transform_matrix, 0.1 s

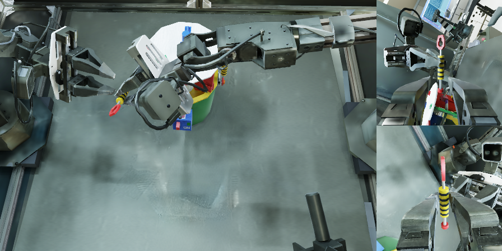R -39 136 267, -12 81 -57, 42 56 71, 12. L -6 168 260, -43 -90 0, -39 19 -90, 29. Camera -374 3 836, 44 2 -90, 3 -100 -1
right matrix: -0.898 0.423 -0.122 -0.039 0.153 0.559 0.815 0.136 0.412 0.713 -0.567 0.267; gripper: 0.012
left matrix: -0.811 -0.392 -0.435 -0.006 0.391 0.190 -0.901 0.168 0.436 -0.900 -0.001 0.260; gripper: 0.029

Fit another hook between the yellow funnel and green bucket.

right matrix: -0.898 0.422 -0.122 -0.038 0.148 0.552 0.820 0.135 0.414 0.719 -0.559 0.272; gripper: 0.000
left matrix: -0.811 -0.393 -0.434 -0.006 0.391 0.189 -0.901 0.168 0.436 -0.900 0.000 0.260; gripper: 0.031
